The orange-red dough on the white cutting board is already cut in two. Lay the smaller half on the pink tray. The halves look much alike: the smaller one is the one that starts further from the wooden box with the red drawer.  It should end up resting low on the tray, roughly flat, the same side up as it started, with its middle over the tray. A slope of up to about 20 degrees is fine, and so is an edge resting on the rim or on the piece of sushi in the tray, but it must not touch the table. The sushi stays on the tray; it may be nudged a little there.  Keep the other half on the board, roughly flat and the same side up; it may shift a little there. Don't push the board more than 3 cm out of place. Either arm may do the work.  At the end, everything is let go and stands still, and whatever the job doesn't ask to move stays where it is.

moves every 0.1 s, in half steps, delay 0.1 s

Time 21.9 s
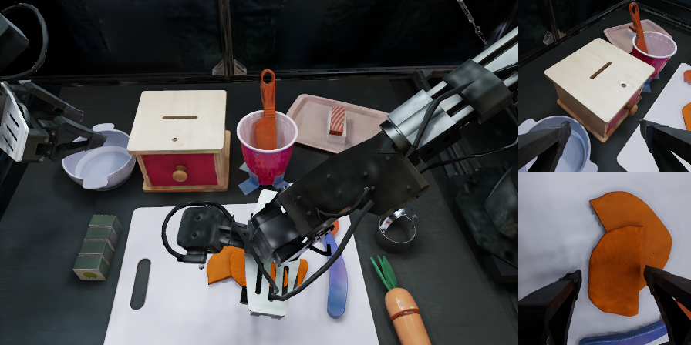C550 R500628313480596519512483598063 L444591349564557552434506575064

R514524507502500494500
R514524507502500494500
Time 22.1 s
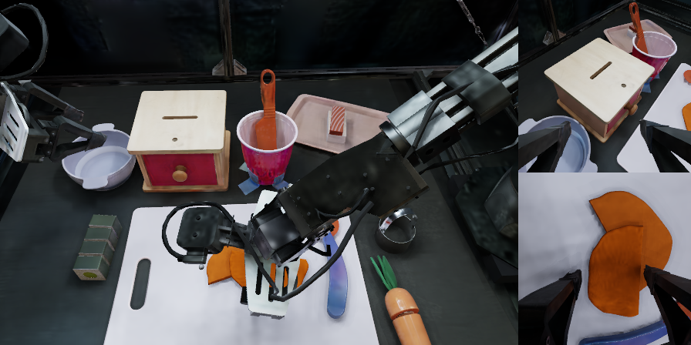C550 R500628313480596519512483598063 L444591349564557552434506575064

R514524507502500494500
R514524507502500494500
R512516507
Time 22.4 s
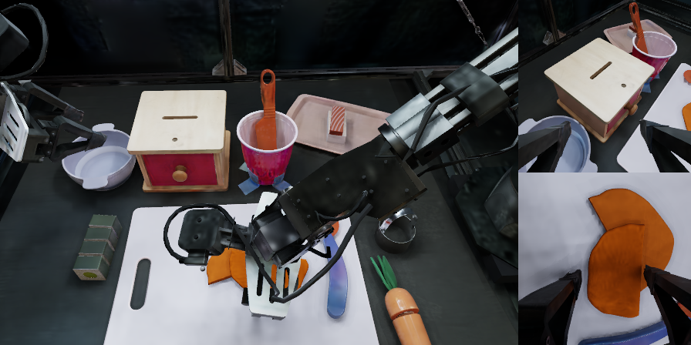C550 R501630314481596520512482598063 L444591349564557552434506575064

R506508504
R502504502
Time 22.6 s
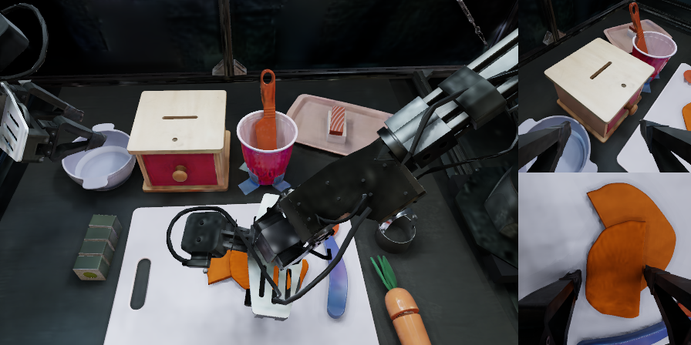C550 R501630314481596520511482598063 L444591349564557552434506575064

R502504502
R502504502
R502504502
R502504502
R502504502
R502504502
R502504502
R504504500
R502504500
hold
R502504502
R502504502500502498494
R502504500500500498494
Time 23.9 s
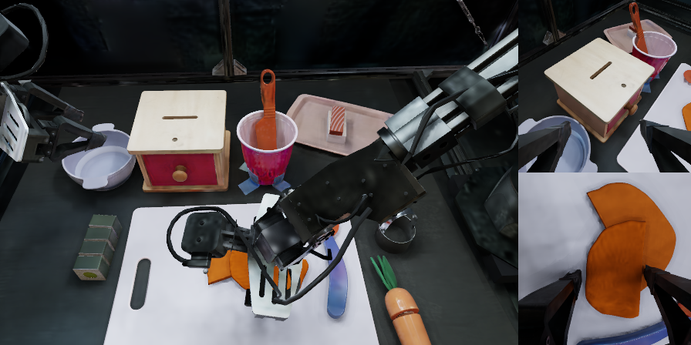C550 R501630313481596520511482598060 L444591349564557552434506575064

R502502502500500498488
R502502500500500498488
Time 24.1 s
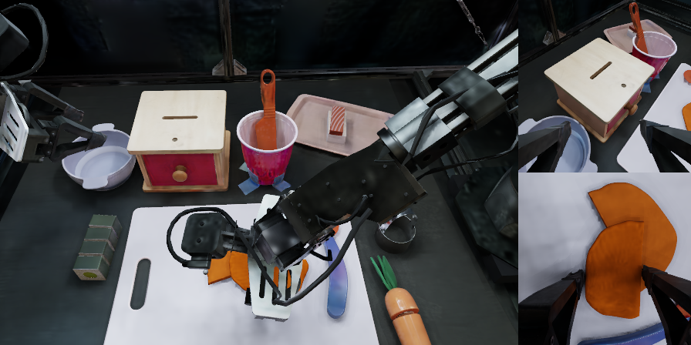C550 R501630314481596520511482598056 L444591349564557552434506575064

R502502500500502498488
R502502500500502498494
